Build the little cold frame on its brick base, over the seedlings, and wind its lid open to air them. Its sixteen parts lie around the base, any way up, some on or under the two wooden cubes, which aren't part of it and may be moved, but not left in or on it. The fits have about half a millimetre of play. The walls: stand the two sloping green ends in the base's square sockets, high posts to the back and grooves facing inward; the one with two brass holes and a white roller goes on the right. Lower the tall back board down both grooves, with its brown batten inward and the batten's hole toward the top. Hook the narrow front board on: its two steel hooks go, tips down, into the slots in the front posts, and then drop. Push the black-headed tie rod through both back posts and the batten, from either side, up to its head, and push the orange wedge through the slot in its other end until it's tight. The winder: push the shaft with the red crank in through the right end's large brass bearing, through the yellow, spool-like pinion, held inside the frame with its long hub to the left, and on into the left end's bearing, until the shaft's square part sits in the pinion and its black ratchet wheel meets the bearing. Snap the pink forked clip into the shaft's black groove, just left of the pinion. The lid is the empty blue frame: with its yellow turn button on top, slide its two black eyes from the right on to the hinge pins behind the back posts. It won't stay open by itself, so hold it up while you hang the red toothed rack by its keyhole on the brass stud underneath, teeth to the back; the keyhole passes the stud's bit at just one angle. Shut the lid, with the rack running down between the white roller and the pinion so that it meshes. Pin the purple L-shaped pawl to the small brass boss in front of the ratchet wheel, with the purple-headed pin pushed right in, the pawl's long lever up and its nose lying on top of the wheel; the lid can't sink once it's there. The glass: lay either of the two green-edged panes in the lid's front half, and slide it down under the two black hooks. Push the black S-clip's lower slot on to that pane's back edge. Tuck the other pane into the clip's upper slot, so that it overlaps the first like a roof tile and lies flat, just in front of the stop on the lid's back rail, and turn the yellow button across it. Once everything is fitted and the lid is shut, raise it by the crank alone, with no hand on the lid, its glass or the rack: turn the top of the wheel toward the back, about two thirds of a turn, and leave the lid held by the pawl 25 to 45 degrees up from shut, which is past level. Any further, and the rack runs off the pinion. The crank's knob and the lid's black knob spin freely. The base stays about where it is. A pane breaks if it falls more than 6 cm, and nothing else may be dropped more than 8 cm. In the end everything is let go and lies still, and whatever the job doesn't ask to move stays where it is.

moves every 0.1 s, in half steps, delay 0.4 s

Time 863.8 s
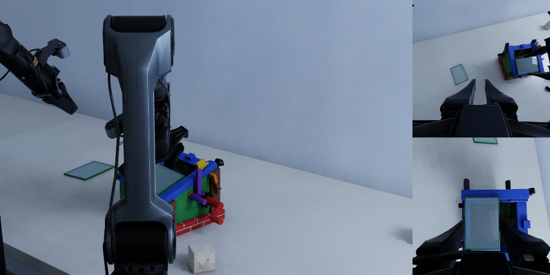C517 R474617563494587550571469563072 L426591596560574531547499412022

hold
R498494502
R498494504
R498494504
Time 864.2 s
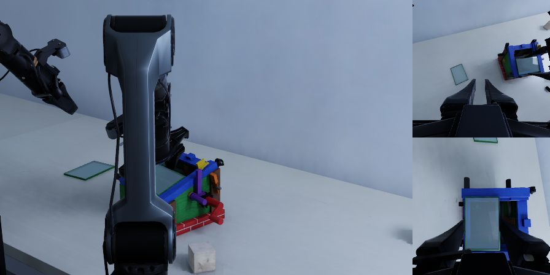C517 R475617562494587550571469563072 L426591596560574531547499412022

R498494504
R498494504
R498496504
R498496504
R498496504
R498496504
R498496504
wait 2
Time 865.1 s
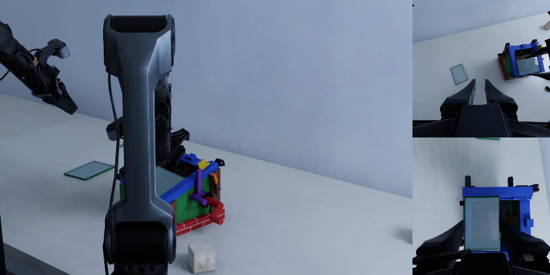C517 R475618561495588548571470563072 L426591596560574531547499412022

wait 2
R500500500
R502500498
R502502498
R500506500498500498490
R500508500496502496490
R500510500496502496490
R502512498
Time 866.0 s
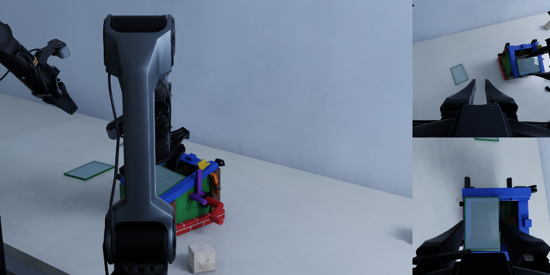C517 R475617562495587549571469563072 L426591596560574531547499412022

R502512496
R502514496
R502514496
R502514496
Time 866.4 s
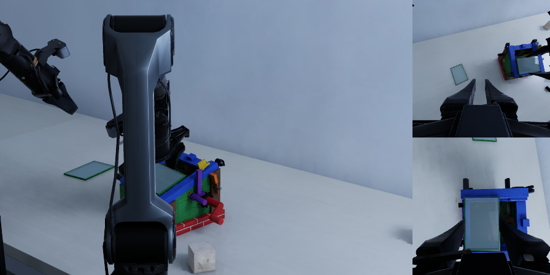C517 R475616562496587549572469562072 L426591596560574531547499412022

R500510496
R500510496
R500510496
R500510496
R502510496
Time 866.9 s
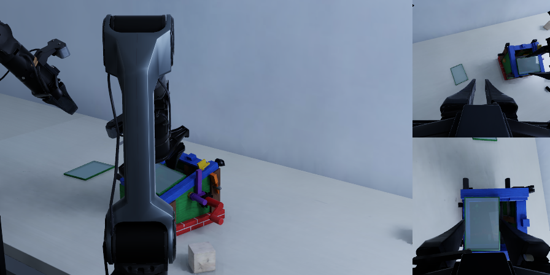C517 R475616562496587549572468562072 L426591596560574531547499412022

R500508496
R500508496
R498502498
R498496498
R498494496496500498490
R498490496
R500492492496500496490
R505494488494500496490
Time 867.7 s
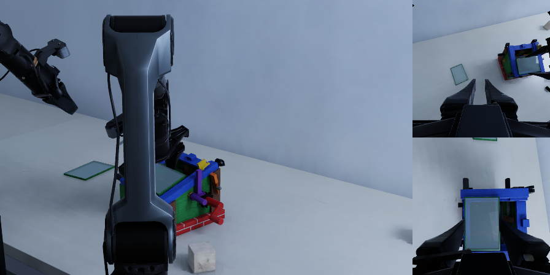C517 R475616562496587548572468562072 L426591596560574531547499412022

R504496490494500496490
R504500492494500496490
R502496500
R502496502500502496490
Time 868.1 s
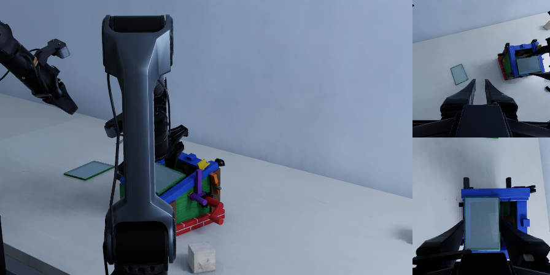C517 R475616562498588547572469563072 L426591596560574531547499412022

R502496502
R502496502
R502494502
R500494502
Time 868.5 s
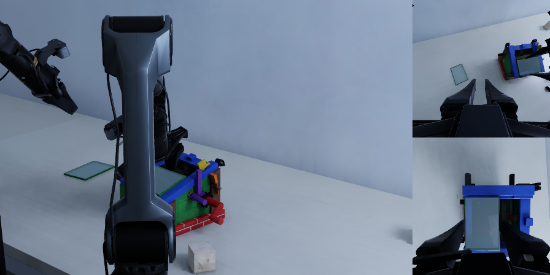C517 R475617561500590543571470564072 L426591596560574531547499412022

R500494502
R500494502
R500494502
R500496502
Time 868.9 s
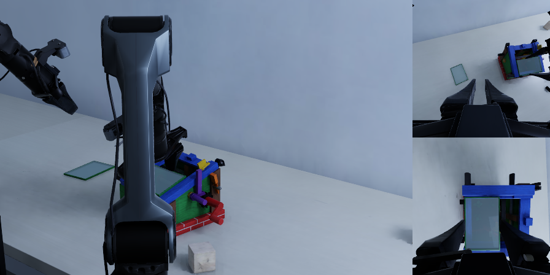C517 R475617561501590543571469564072 L426591596560574531547499412022

R500496502
R500496502
R500496502
R500496500
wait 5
R498498504
R496498506
R494498508
R494498510
R494500508
R496502504
R496504502
R496504502
R496504502
R498502502
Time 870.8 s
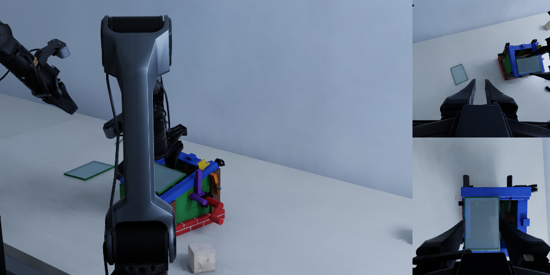C517 R475616562501590544571468563072 L426591596560574531547499412022

hold
hold
hold
R500502500502500502490
R502502502504498504490
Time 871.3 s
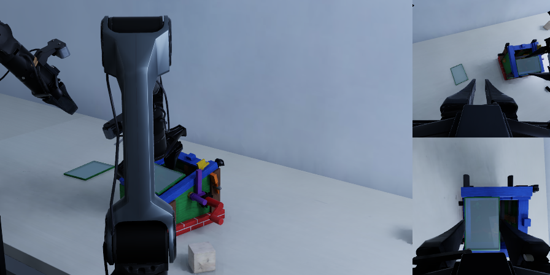C517 R475617562501590543571468563072 L426591596560574531547499412022

R502504502504498504490
R500504502506498504490
R500506502506498506490
R502504502508498506490
R502502502506498504490
hold
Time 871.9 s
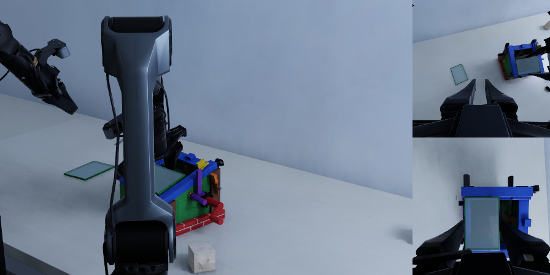C517 R475617562500590544571469564072 L426591596560574531547499412022

hold
hold
hold
hold
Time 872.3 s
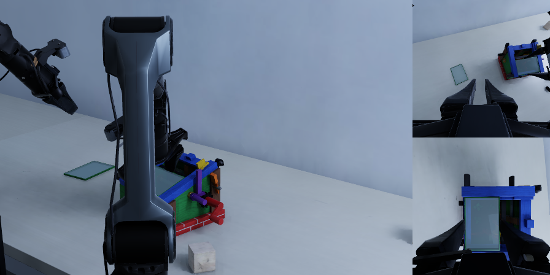C517 R475618562498589545571469564072 L426591596560574531547499412022

R500496502
R500496502
R500496502
R500496500
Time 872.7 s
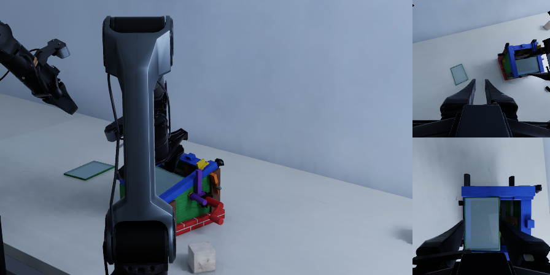C517 R475618562497589546571469564072 L426591596560574531547499412022

R500496500
R500496502
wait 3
R500502500
R502504502
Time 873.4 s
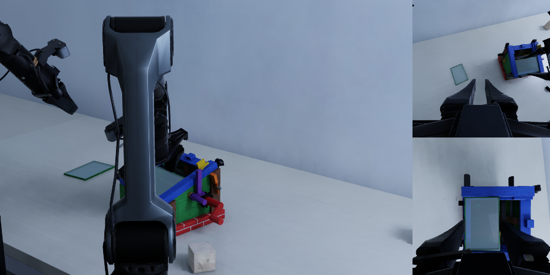C517 R475618562497589546571469564072 L426591596560574531547499412022

R502504502
R502504502
R500504500500502500514
R500504500500502500507
R500504500500500500505
R500506496
R500508494
R500506496
R500506496
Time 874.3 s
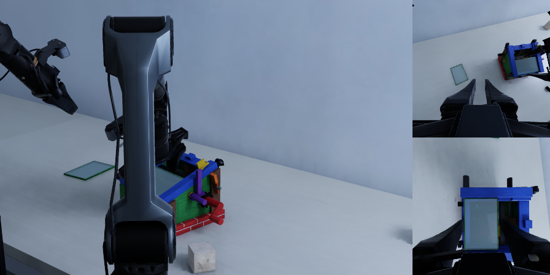C517 R475618563497588548571468563079 L426591596560574531547499412022

R500506494
R498506494
R496508492
R492506492
R490506490
R488506489
R490504492
R490500494
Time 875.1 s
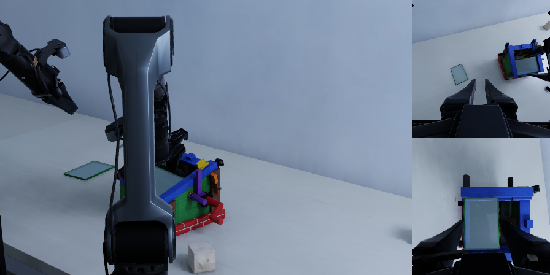C517 R475618562497588547571469563079 L426591596560574531547499412022

R494498498
R496496500
R498496500
R498496500
